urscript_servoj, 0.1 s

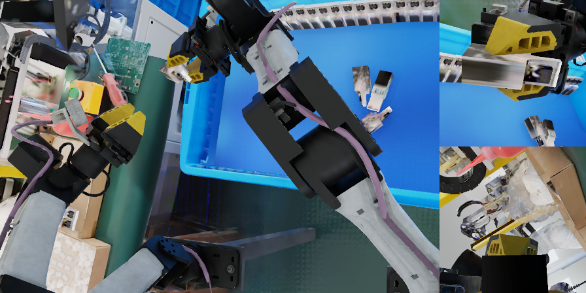R joints 36 146 102 25 -75 104, 367 232 287, -36 93 -8, -47 -26 -85, 23. L joints 46 72 35 -25 70 24, 273 288 337, 78 -54 -30, -31 -76 57, 94. Camera 147 -192 882, 11 48 -87, 6 -88 -47
servoj([0.6246, 2.5395, 1.7840, 0.4388, -1.3068, 1.8187]) # right
rq_move(192) # right
servoj([0.7987, 1.2531, 0.6154, -0.4424, 1.2267, 0.4182]) # left
rq_move(2) # left

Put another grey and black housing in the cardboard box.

servoj([0.6302, 2.5558, 1.8452, 0.4810, -1.3389, 1.8472]) # right
rq_move(228) # right
servoj([0.7289, 1.2467, 0.5378, -0.0681, 1.2026, 0.2231]) # left
rq_move(0) # left
